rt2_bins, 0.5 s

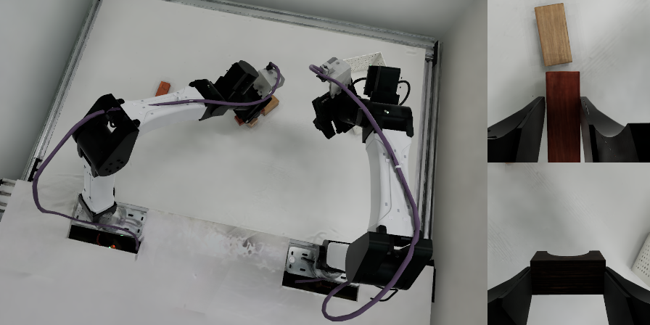R 342 -221 206, 41 48 -78, 75 -66 -1, 59. L 382 -33 76, 44 -49 -76, -71 -71 5, 29. Camera -31 -84 998, 26 5 -96, 21 -98 0

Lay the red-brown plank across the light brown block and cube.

0 128 128 128 128 128 128 128 130 122 116 129 129 138 217
